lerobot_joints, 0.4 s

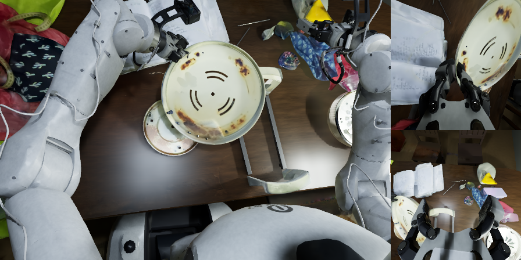R joints -52 -65 82 -113 -66 10 81, 560 -253 323, 82 10 -56, 14 -99 2, 120. L joints 31 -65 -42 -66 25 -37 -57, 542 63 162, 19 -68 -71, -88 -43 19, 4. Camera 158 205 858, 22 -22 -95, -6 -97 22
{"right_j1.pos": -52.0, "right_j2.pos": -65.2, "right_j3.pos": 81.6, "right_j4.pos": -112.9, "right_j5.pos": -65.8, "right_j6.pos": 9.8, "right_j7.pos": 80.9, "right_grip.pos": 100, "left_j1.pos": 30.9, "left_j2.pos": -65.5, "left_j3.pos": -42.3, "left_j4.pos": -66.1, "left_j5.pos": 25.1, "left_j6.pos": -36.9, "left_j7.pos": -56.8, "left_grip.pos": 3}

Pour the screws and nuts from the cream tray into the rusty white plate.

{"right_j1.pos": -52.0, "right_j2.pos": -65.2, "right_j3.pos": 81.6, "right_j4.pos": -112.9, "right_j5.pos": -65.8, "right_j6.pos": 9.8, "right_j7.pos": 80.9, "right_grip.pos": 100, "left_j1.pos": 31.5, "left_j2.pos": -62.0, "left_j3.pos": -43.6, "left_j4.pos": -72.4, "left_j5.pos": 37.1, "left_j6.pos": -45.6, "left_j7.pos": -44.3, "left_grip.pos": 0}
